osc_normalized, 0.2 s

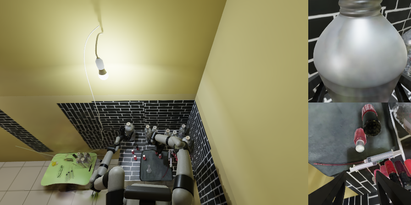R 408 -69 135, -11 -19 -97, 89 -47 -1, 41. L 589 245 169, 84 -51 -20, -52 -85 1, 86. Camera -97 -24 1279, 70 3 -72, 5 -100 1

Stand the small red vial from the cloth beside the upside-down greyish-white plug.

[-0.001, 0.016, -0.117, -0.004, -0.002, -0.002, 0.10, 0.017, 0.019, -0.115, 0.003, -0.003, 0.016, -0.34]
